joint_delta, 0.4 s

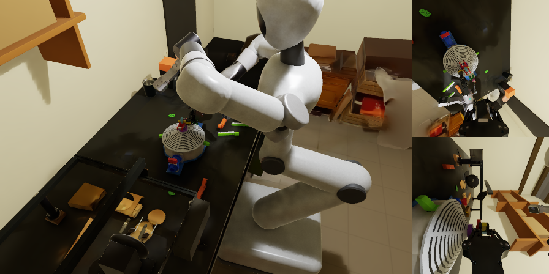R joints 59 52 -100 -92 -39 -21 -37, 392 5 171, 23 97 0, 1 -1 100, 12. L joints -130 26 113 -101 119 -31 41, 412 -37 347, 24 -43 -87, 86 -32 39, 37. Camera 44 879 976, 21 -69 -69, -96 -29 0

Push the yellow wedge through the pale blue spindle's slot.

R502493502513502493498488 L500500500500500500500501
